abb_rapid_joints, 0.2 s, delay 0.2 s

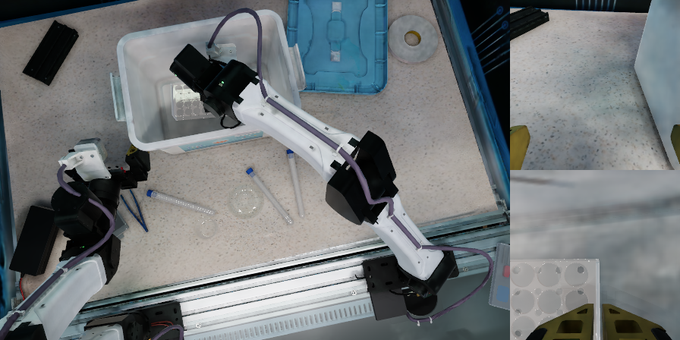R joints 40 147 133 -58 18 43, 466 16 50, 41 -4 -91, -11 -99 -1, 2. L joints -3 89 20 46 5 -5, 379 271 87, 91 -13 -40, -9 -99 11, 93. Camera 172 13 761, 15 -3 -99, -20 -98 0
T_ROB_R: MoveAbsJ [40.0,146.7,132.9,-58.3,17.9,43.4], vmax, fine, tool0;
T_ROB_R: g_MoveTo 2.2;
T_ROB_L: MoveAbsJ [-3.1,89.4,19.7,46.2,4.8,-4.9], vmax, fine, tool0;
T_ROB_L: g_MoveTo 93.0;

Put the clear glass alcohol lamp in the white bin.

T_ROB_R: MoveAbsJ [40.0,146.7,133.5,-59.0,17.9,43.4], vmax, fine, tool0;
T_ROB_R: g_MoveTo 14.7;
T_ROB_L: MoveAbsJ [-3.0,88.5,19.4,45.5,5.3,-4.5], vmax, fine, tool0;
